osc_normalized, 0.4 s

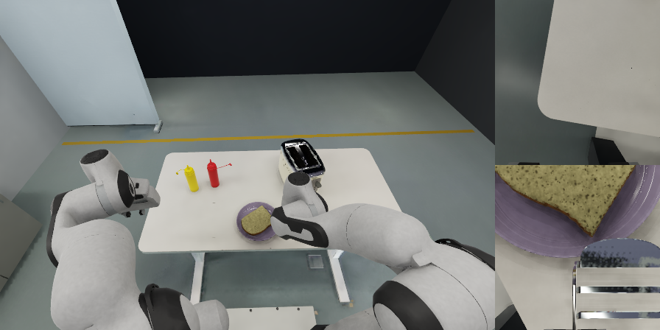R 389 -95 103, 0 -2 -100, 90 -44 1, 2. L 346 473 251, -1 0 -100, 19 -98 0, 35. Camera -83 61 961, 68 2 -74, 0 -100 -2

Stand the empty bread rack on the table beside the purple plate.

[-0.015, 0.302, 0.015, 0.000, 0.000, 0.000, 1.00, 0.000, 0.000, 0.000, 0.000, 0.000, 0.000, 0.08]
